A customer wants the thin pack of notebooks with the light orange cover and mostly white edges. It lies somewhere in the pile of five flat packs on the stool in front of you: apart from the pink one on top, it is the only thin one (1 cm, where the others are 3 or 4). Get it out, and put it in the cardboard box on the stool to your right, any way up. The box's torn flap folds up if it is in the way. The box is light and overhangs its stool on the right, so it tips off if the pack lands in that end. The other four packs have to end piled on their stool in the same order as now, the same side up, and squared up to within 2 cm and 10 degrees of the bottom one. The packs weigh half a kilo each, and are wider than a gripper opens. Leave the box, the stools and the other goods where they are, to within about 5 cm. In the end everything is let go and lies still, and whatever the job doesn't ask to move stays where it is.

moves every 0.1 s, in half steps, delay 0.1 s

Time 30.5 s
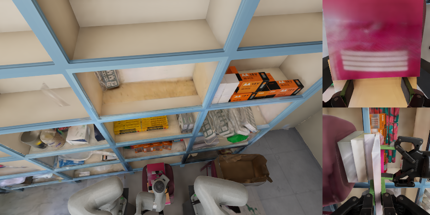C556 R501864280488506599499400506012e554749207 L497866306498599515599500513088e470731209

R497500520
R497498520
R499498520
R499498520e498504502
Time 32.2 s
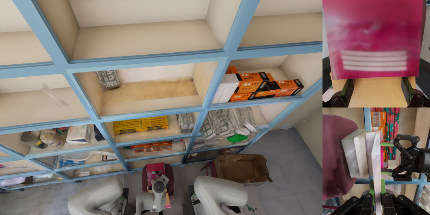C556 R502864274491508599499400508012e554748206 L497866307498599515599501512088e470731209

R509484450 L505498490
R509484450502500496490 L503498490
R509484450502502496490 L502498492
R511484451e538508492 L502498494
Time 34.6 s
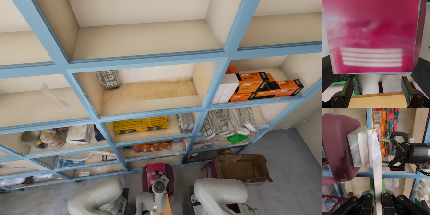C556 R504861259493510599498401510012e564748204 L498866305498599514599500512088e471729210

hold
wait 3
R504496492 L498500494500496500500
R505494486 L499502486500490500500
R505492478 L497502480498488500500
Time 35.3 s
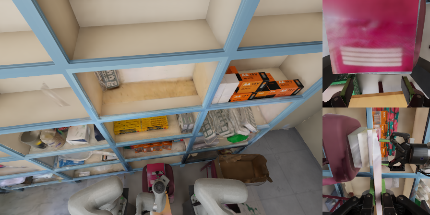C556 R504861259493510599498401510012e564748204 L498866305498599514599500513088e471729210

R506492472 L497504474498486500500
R505492478 L497512478498490500500
R505494484 L499518486500492500500
R504494492e510496499 L498526492
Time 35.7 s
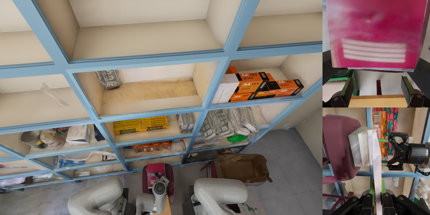C556 R504860256493510599498401510012e564748204 L497867302497599513598501518088e470729210

R504494496e510496499 L500530498
R502494496 L500536504
R500492496 L501540510
R502494496 L501534520
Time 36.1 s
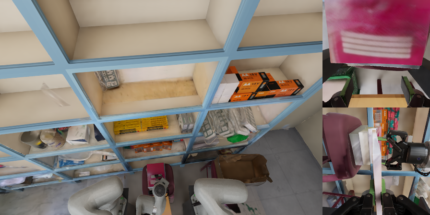C556 R504860255495511599498401511012e564748204 L497870299496599512598502518088e470729210

R502494496 L503528526
R502494498 L502522532504496496500
R502496500 L502518530
R502496502 L506518530e523520517
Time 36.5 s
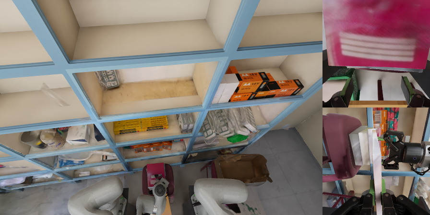C556 R505860254494511599498401511012e565748204 L496871301495599513598502519088e472731211

R500498504 L510516531e527518521
R500498506 L514516533
R500498506 L516516533
R500500504 L516516533
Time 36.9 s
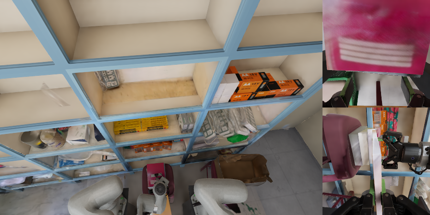C556 R505860255494510599498401510012e565748204 L497872303496599513598502521088e473731212

L518514535
L514512533
L510510533e521518517
L506510532e517518515
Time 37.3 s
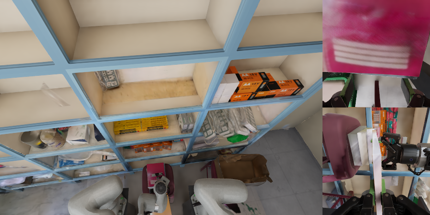C556 R505859255494510599498401510012e565748204 L499872303496599512598501521088e475731213

L504510532
L504510530
L502508530
L502508530
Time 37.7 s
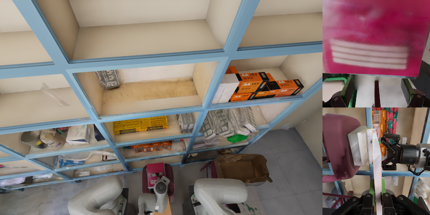C556 R505860255494510599498401510012e565748204 L500873303497599512598501520088e476731214

L500508528
L499508526
L497506522
L495504516
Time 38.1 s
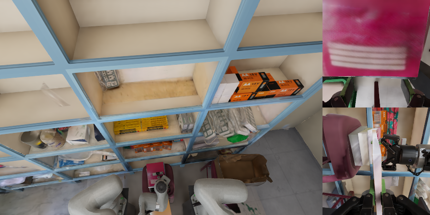C556 R504860255494511599498401510012e565748204 L500873305497599513598500520088e477732215

L495504512
L496502508
L496502506
L496500506
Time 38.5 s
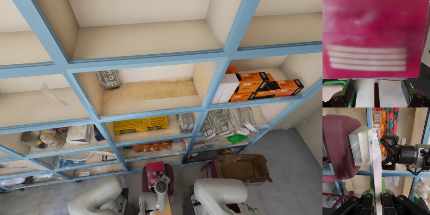C556 R505860255494511599498401510012e565748204 L500873306497599513598501520088e477732215

L496500506
R502496500 L503498486
R502494500 L510494464500500500500
R502488500498502500490 L510464458
R502482500 L511436453
R502480500496502498490 L509422448
R502474500 L498402458492498502500
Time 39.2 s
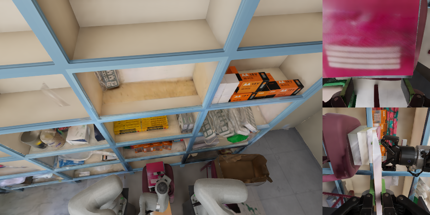C556 R505858255494511599498401511012e565746204 L502871307497599516598500518088e476731214

R502470500496504498490 L484392471490498503500
R500466500496504498490 L473386483486498507500
R498470500e518474495 L471406478484496505500
R498466500496504500490e520472493 L469408476482496505500e485398509
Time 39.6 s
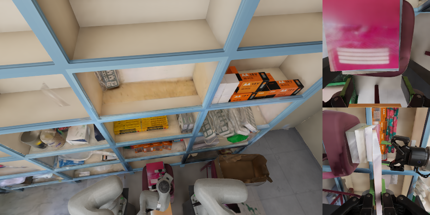C556 R506854255497513599496401513012e566741203 L503857311495598518599502517088e475722214

R498462500494502500490 L467410476482498507500e479400509
R498456500494502500490 L465404482484500507500
R498462500 L469418476484500505500
R500446506492504498490 L463400480484500505500
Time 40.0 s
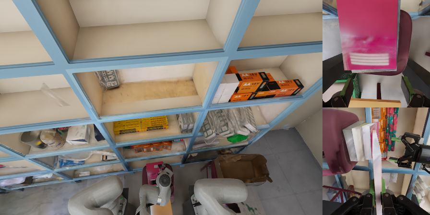C556 R506850255499516599496401516012e567736202 L501845316492598517598505517088e474713215

R499432514488508497490 L457380486482500507500
R501414524484510495490e526406499 L450358493481500509500
R502398530480514493490e526388505 L446346493480500507500
R504384538476514493490 L441348489478498507500
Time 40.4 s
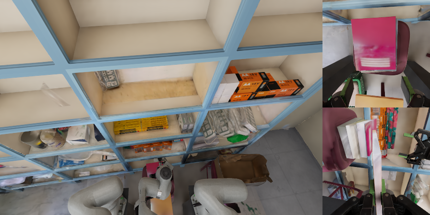C556 R506840258506522597494403522012e568724202 L498826323488598517598510515088e471703216

R508378544474514493490 L435356484478498505500
R511374557470516492490 L431362482480496505500e418410502
R513370565466518490490 L431368484482498505500e418434490
R514370575462520490490 L429372486486498505500
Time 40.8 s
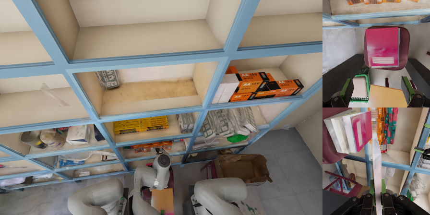C556 R506825266513531594492406532012e570708205 L492804328486598513598512514088e464691217

R512368581460520490490 L428372490488500505500
R511368585458518492490 L422372494492500506500
R509370587458516492490e503324634 L418370498494500506500
R511374585456514494490e512330657 L412370499498502506500
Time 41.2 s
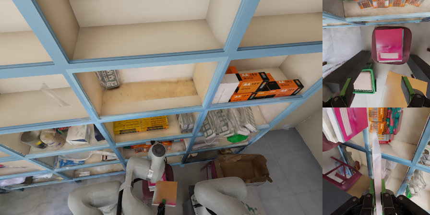C556 R509803282529548583492415552012e569681220 L484779331486599509598513513088e454686215

R512378583454514494490 L408370499500504506500
R514384581454514496490 L402372497504506504500
R514386581452514497490 L398376492504506504500
R518380583454514498490e600454580 L394380490506506502500
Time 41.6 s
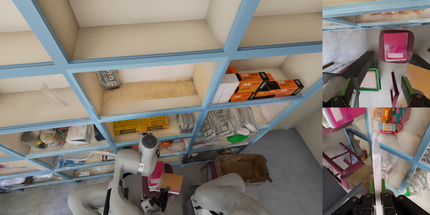C556 R517788296541564565494431572012e573661240 L471758334486598512598513512088e449690211

R515362593456514502490e619490530 L393384486506506500500
R490374576474508507490e604510494 L421424484
R490362580475508515490e614530464 L417430483504506500500
R495350584477508519490 L405428487506506500500
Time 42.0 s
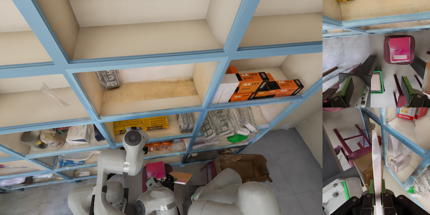C556 R526781305552573544497450587012e579655252 L460742334488598517599511510088e446695207

R484366565489504521490 L421448488
R500360570489506523490 L407444487506504498500
R514356573487506523490 L392440488508504498500
R505374558493504522490 L411460487
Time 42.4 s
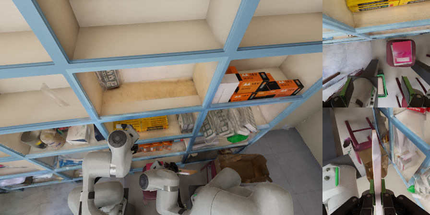C556 R532771314555579527502466594012e587656252 L449731335490597524599508507088e445699204

R509380559497504524490 L413470485506502498500
R513384561501504524490 L415482483508504498500
R524380569499504522490 L405484483510504499500e491540483
R518386567505504520490 L419496484508504498500e487536483
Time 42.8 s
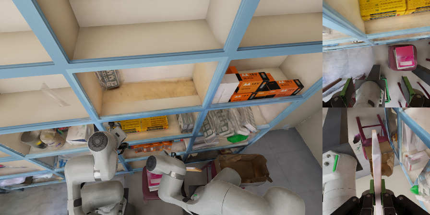C556 R540764319553584511507482598012e594658249 L435721335493594532600505506088e444703202

R528384572507504520490 L417510481512504497500
R536384574507504520490 L413520481516506497500
R548380577507504520490 L403526479522506497500
R538386570511504519490 L421530482520504499500
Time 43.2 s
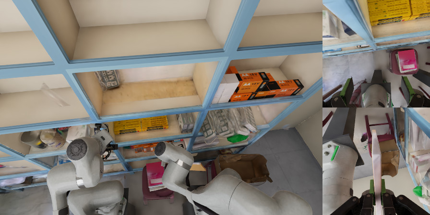C556 R548759324550587501511493599012e597660247 L423718333497591541600501503088e442710200

R546388569513502521490 L449532487512502501500
R554388567513502521490 L474532493506500504500
R568388568513502521490 L484532497500498506500
R557392561515504519490 L486530499496498506500
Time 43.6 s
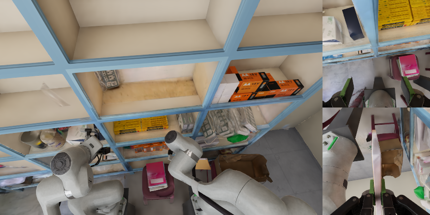C556 R556756327546588494512501599012e599662246 L419718331500588548600499502088e442718198

R565396560517504519490 L486530501494498506500
R571400558519504519490 L486530501494498506500
R585400561517504519490 L488528501494498504500
R573404554519504517490 L492518500
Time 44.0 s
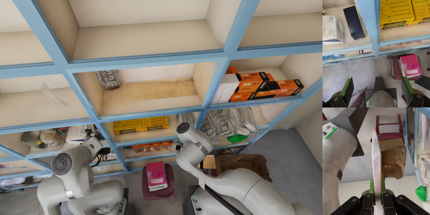C556 R565753331541590487512508599012e602664243 L418720331499588547600501502088e443719198

R579408552521504515490 L496508500
R585412551523504515490
R599414549523504515490
R586416547523504515490
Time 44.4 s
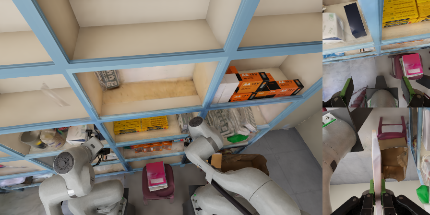C556 R577752334535592482511515598012e603667240 L417722331497589546600502503088e444719198

R592420543525506513490
R596426541525504513490
R608428540525504513490e516564433
R594428539527506511490e515562437
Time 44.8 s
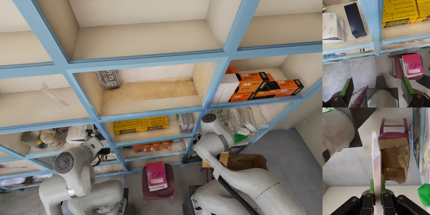C556 R587753335530593480510518598012e604669237 L417722331497589546600502503088e444719198

R598434537529506512490
R602438538530506510490
R614442536530506510490
R600440537532506508490
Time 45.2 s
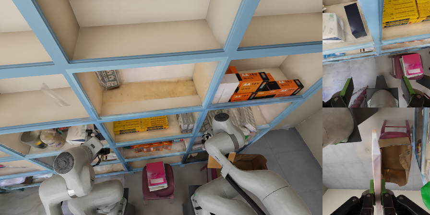C556 R599755335524594478508521597012e605672234 L417722331497589546600502503088e444719198

R604446536534506508490
R608452536534506508490
R618458532534506508490
R606454532534508506490
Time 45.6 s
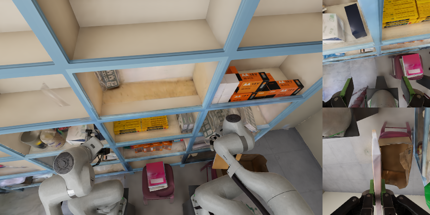C556 R609759335519596478505521598012e605674232 L417721331497589546600502503088e444719198

R609458530534508504490
R611462528536508502490
R621470527536508502490e499568438
R609462526534508500490e499566440
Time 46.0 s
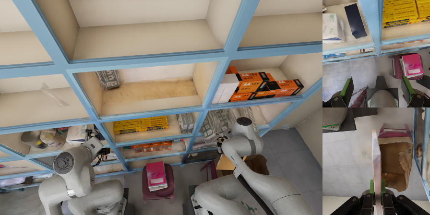C556 R619765334514597480502520598012e606676230 L417721331497589546600502503088e444719198

R609468524536508500490
R613474526536508498490
R621482525538508498490
R611474522534510496490
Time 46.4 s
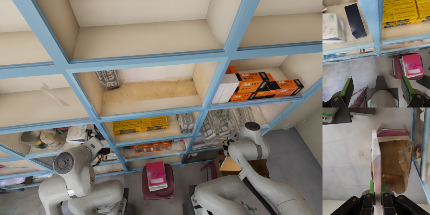C556 R627772333511598484499516599012e607678228 L417721331497589546600502503088e444719198

R611480520534510496490
R613488520534508494490
R619500520534508494490
R611490518532510492490
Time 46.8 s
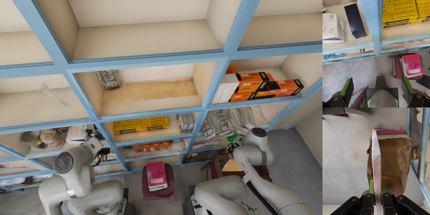C556 R634780333508599489496511599012e608681226 L417721331497589546600502503088e444719198

R611496516530510492490
R613502516531510490490
R619510514531510488490e498548464
R614502512529510488490e498544466
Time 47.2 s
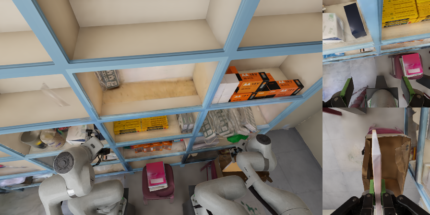C556 R639789332506600495494505600012e609684225 L417722331497589546600502503088e443719198

R608500512527512487490
R605492514525512487490
R603488516523512485490
R603486516521512485490
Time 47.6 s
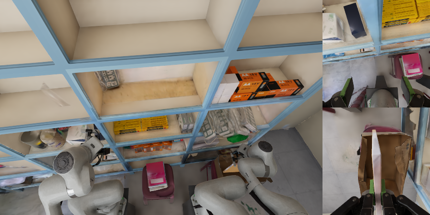C556 R642795331506600500493501600012e610686223 L417721331497589546600502503088e443719198

R601480516521512485490
R601476517519512485490
R599472517519512485490
R601472517517514485490
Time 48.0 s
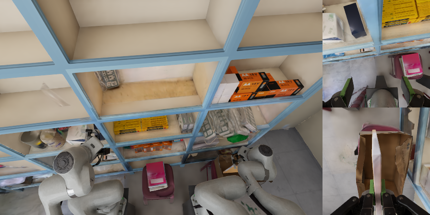C556 R644800331506600503491498600012e611688223 L417721331497589546600502503088e443719198

R601472517517514485490
R603472518517514485490
R603468518517514485490
R601464517515514485490
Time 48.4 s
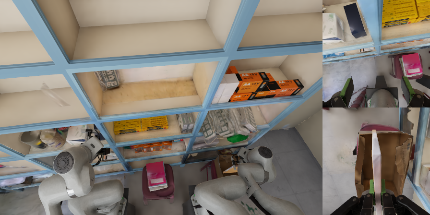C556 R644803331506600505491496599012e612689222 L417721331497589546600502503088e443719198

R599458517515514485490
R597456517515514485490
R597456517515514485490
R597456517515514485490
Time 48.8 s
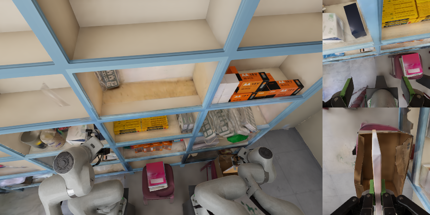C556 R646802331507600506491495599012e612689222 L417721331497589546600502503088e443719198

R587460515513514487490
R564466509509512490490
R534478508506510494490
R510488507506506498490
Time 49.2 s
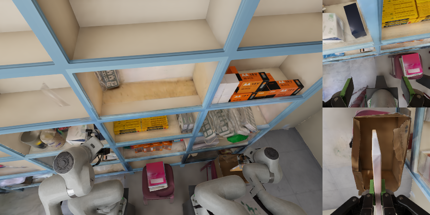C556 R657798332513599508494492600012e612689222 L417721331497589546600502503088e443719198

R494496504
R490500499
R490502495
R490504493
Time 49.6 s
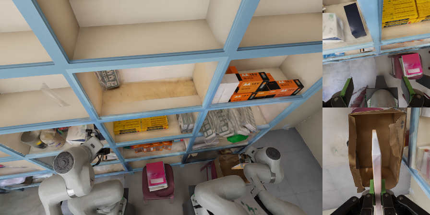C556 R658797334514598511497489599012e612691221 L417721331497589546600501503088e443719198

R490504493
R492504496
R496502498
hold
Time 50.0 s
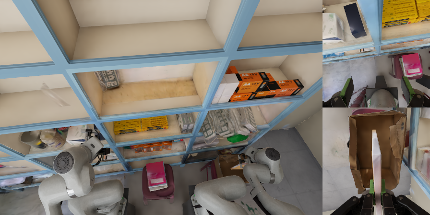C556 R657797333513599511497489599012e611692220 L417721331497589546600501503088e443719198

hold
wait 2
R496530496502500500490
R490560493508502500490
R486562495508502500490
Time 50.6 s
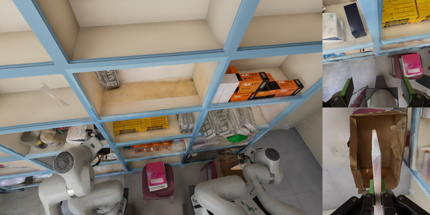C556 R657800332515598511496490599012e611693220 L417721331497589546600501503088e443719198

R478576501514502503490
R476578507516502503490
R481564511514502503490
R483572511510502505490
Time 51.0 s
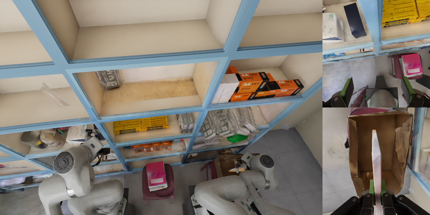C556 R654811329515598516498485599012e612697218 L417721331497589546600501503088e443719198

R491578514506500504490
R499584512e559544517
R505594512e565552520
R510600509
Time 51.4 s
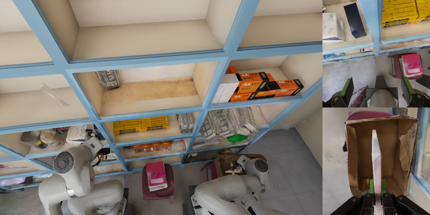C556 R652822329514598517498483599012e617704218 L417721331497589546600501503088e443719198

R510598507
R510600505
R508600502
R508598502
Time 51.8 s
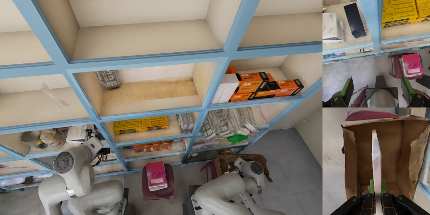C556 R652836329514598517498483599012e623713219 L417721331497589546600501503088e443719198

R508582500
R508568498
R510556497
R510550493
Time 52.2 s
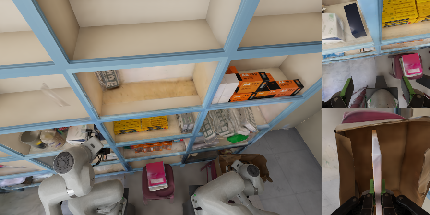C556 R652846330513597518498482598012e626722219 L417721331497589546600501503088e443719198

R509540490
R509534490
R507528490
R507524488
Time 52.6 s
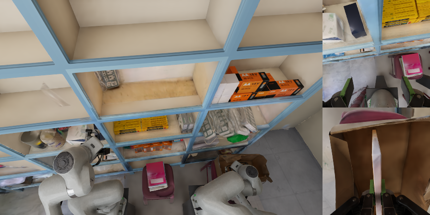C556 R652851330513597519498481598012e627727220 L417721331497589546600501503088e443719198

R507520488
R507514488
R507510488500500498516
R509510486500500498516
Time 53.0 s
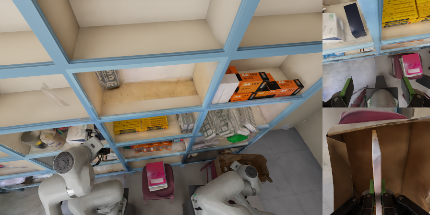C556 R652852330513597519498481598012e627728220 L417721331497589545600501503088e443719198

R507510486498500500516
R505512482498500500508
R505512482
R503512482
